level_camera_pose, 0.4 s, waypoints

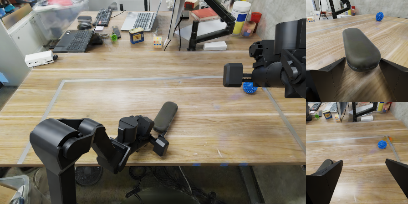R 276 356 435, 0 64 77, 100 2 -2, 86. L 9 601 425, 62 35 70, 75 1 -66, 62. Camera 632, -1 73 69, 100 2 0
R569589359500564577600502498086 L502650356562535570575501434062

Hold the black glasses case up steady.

L521654361551535579584499446021
